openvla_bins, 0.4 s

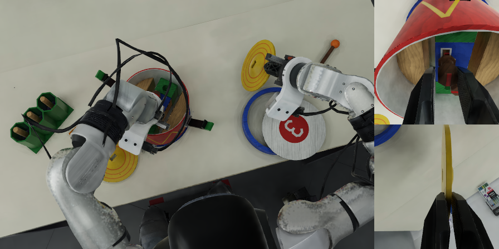R 171 -119 806, -34 -29 89, -88 -24 -41, 5. L -72 -25 851, 9 3 100, -90 -42 10, 20. Camera 932, 0 -22 -98

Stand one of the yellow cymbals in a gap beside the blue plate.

128 128 128 128 128 128 0 126 129 132 128 128 128 0
